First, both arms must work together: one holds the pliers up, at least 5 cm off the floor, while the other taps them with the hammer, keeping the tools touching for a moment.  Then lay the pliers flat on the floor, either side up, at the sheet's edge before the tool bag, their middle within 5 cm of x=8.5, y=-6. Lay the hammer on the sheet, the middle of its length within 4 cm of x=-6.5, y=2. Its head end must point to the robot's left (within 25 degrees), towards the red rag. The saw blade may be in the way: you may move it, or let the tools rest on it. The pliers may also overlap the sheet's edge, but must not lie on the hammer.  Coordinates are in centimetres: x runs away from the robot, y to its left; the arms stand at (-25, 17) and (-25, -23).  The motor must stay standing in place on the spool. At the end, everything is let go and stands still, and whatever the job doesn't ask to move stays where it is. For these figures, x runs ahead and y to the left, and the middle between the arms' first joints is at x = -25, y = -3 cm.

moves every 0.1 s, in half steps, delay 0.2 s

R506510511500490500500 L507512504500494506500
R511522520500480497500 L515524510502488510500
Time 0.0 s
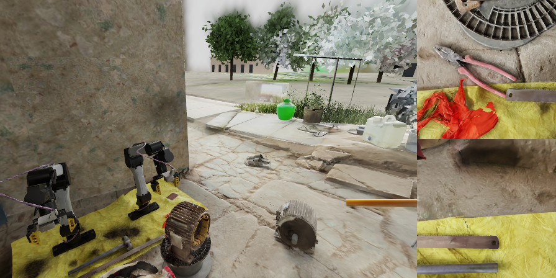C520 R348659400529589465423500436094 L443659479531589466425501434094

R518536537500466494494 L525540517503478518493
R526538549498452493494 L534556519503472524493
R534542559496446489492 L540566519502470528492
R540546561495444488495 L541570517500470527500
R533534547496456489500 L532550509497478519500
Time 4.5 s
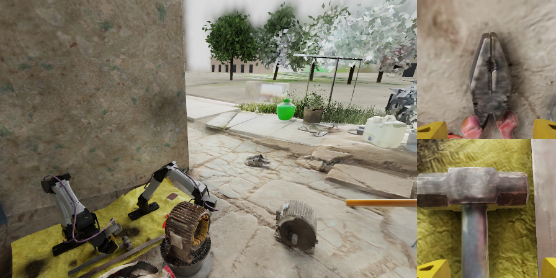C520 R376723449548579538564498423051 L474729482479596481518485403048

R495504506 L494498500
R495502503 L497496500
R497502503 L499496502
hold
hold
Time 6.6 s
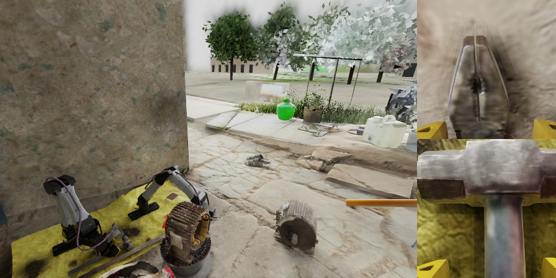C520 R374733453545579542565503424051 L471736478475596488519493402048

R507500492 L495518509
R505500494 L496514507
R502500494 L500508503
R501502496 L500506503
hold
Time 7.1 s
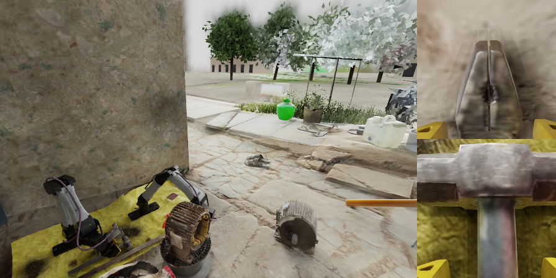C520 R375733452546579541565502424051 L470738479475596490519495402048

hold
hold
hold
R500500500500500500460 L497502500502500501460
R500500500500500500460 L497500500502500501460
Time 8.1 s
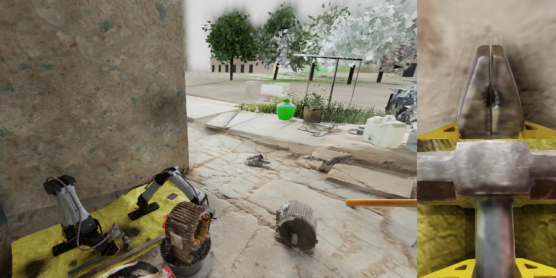C520 R375733452546579540565501424019 L471738480475596491518495402024

R517454514 L550472519495500485490
R536446534 L548456524495492485490
R557440553502502494490 L544442528493486486490
R560444544505504488490 L535440520495488488490
R574442543505508486490 L508426515492484491490
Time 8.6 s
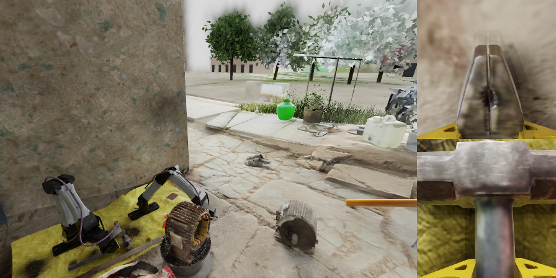C520 R375732456541583539565503424019 L473738483477597490521495402024

R587442544504508483490 L487410512491478489490
R595440543503506479490 L475402510489476491490
R603440552504506477490 L455400509488470492490
R610438551504508474490 L445406502486468495490
R611438546504508474490 L436420500486468498490
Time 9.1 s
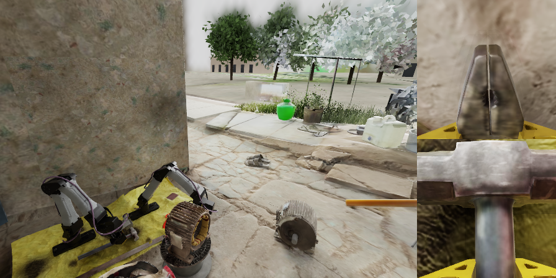C520 R380730467536585539565507424019 L471733488480597490531496405024

R609430545505506470490 L444426494486468498490
R605428538505508470490 L457432489484470497490
R597428534506506468490 L465438483484474497490
R591428532506504468490 L470442482483478496490
R584432525508502470490 L477448480484482494490
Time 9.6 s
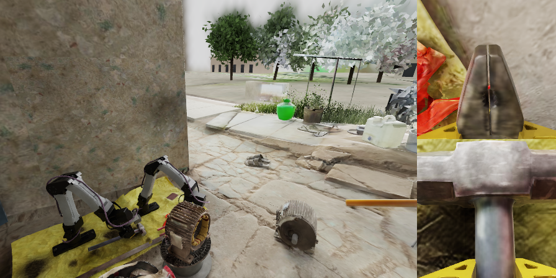C520 R388729475535586536563507422019 L459725491481597486547497412024

R584420528508502470490 L475440480484482494490
R586408532506500468490 L472432478483480496490
R580410527506500468490 L479436479483484496490
R569420521508498470490 L486446480484488497490
R558434513508500473490 L489458482486494498490
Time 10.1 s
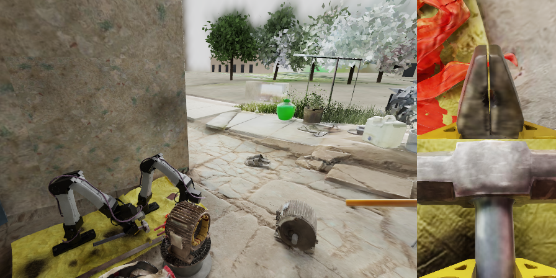C520 R393727479537586535561506421019 L454721491484597483556495417024

R552440511507498474490 L489464485487496499490
R553438512507498474490 L490462484487498499490
R556436512508498473490 L492462482487498499490
R552440511507498474490 L495464485489498498490
R542450510507498477490 L498472487491500498490
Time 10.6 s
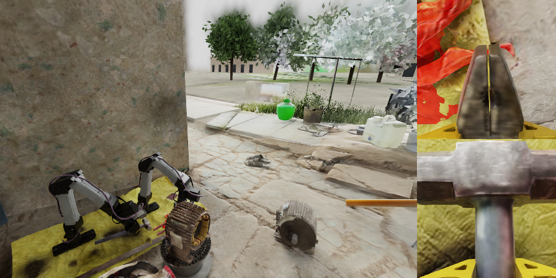C520 R395724480538586535561506421019 L453719490485597481559494420024

R526464510506498481490 L502482491494500498490
R513474509505498488490 L507492495
R508482507504498493490 L507498498
R505492504 L506500500
L504500501
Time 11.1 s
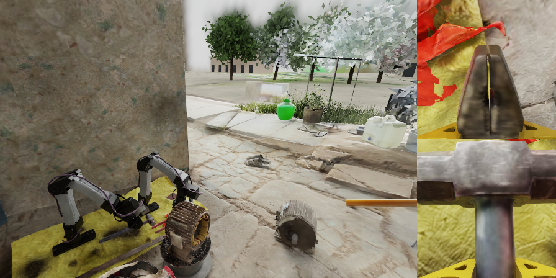C520 R401719481546581537561502421018 L452715488485596477560490420024

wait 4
R511500488
R517500478
R522502474
R518508473
R510520479496498507490
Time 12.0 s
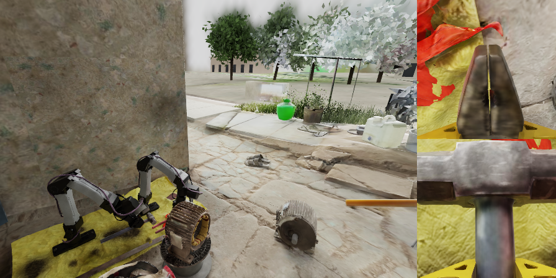C520 R403716480549579538561501421018 L452715488485596476560489420024

R502526486498496509490
R499526486499496510490
R500526484499496510490
R502524483499496510490
R499524489499498510490
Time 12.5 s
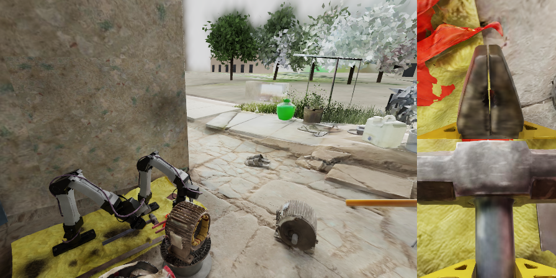C520 R407715476550578538561499421019 L452715488486596476560489420024

R496522489498498509490
R494522492498500509490 L495502503
R494522492498500509490 L495502503
R494522492498500509490 L495502503
R494522492498500509490 L496502502
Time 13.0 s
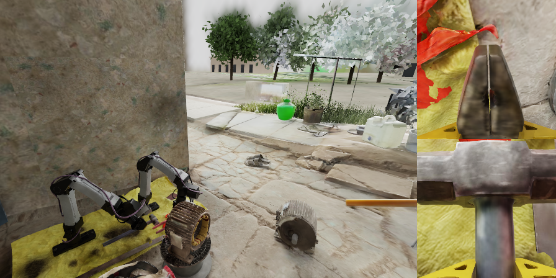C520 R408715476550577539562500422019 L453715488487596476559488420024

R494520492498500509490 L496502502
R492518493498502509490 L496502502
R492512493498502506490 L496502502
R494506495 L496502502
R498504496 L496502502
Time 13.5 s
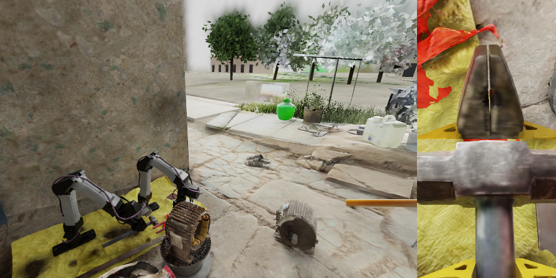C520 R407717475547579539563501422019 L453715488487596476560488421024

R498502496
R498502496
R500502497
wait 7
R487508512500498500490
R474514530500496500490
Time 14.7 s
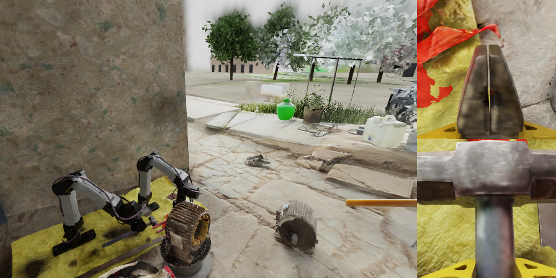C520 R407718475546580539563501422019 L453715488486596476560489421024

R462536544502490501490
R454550553503486500490
R464552551505480497490 L505500497
R481550540507478492490 L510500495
R498542527508476491490 L510500495
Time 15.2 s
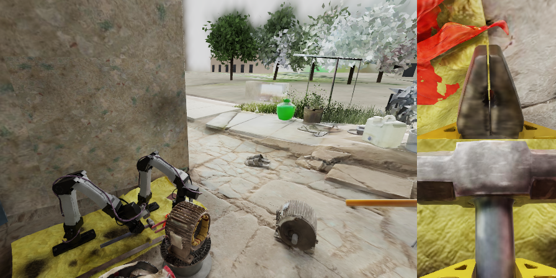C520 R401725478543583537563502423018 L451715489484596477559491420024

R500540524508474491490 L510500495
R496526526509474492490 L510500495
R490518526508474494490 L508500497
R483516525507478498532 L505500497
R479516524507482501532 L505500497
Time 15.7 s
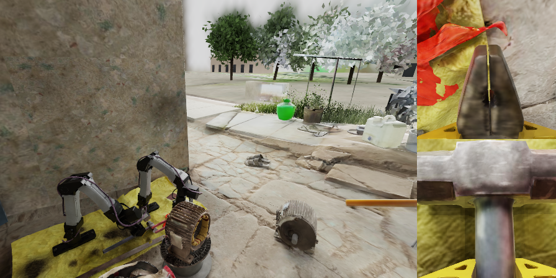C520 R402731480543581540569499427019 L452715489485596477559490420024

R476518521507484504525 L503500497
R463528518505488512500
R456532514504488517500
R455534512503490518500
R449518501503494518500
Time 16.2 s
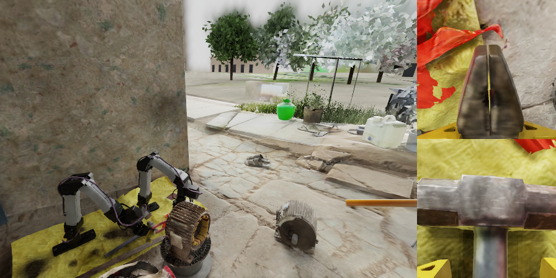C520 R406729482547577544572495431049 L453715488486596477559489420024

R447498491501496517500
R443470474501500511500 L484498488
R448442460 L467498480
R452446464 L463498478
R442458463 L450494472
